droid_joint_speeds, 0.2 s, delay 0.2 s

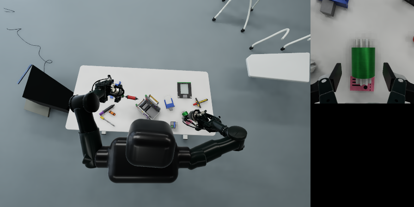R joints 50 -60 1 99 83 -30 7, 321 -309 69, 29 17 -94, 52 -86 0, 68. L joints -114 15 59 -75 -73 6 33, 429 205 182, 15 -11 -98, 97 -18 17, 17. Camera 10 -45 1283, 31 0 -95, 2 -100 1

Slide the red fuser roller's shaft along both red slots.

[0.00, 0.00, 0.00, 0.00, 0.00, 0.00, 0.00, 0.23, 0.22, -0.05, -0.15, 0.15, -0.53, 0.41, -0.10, 1.00]
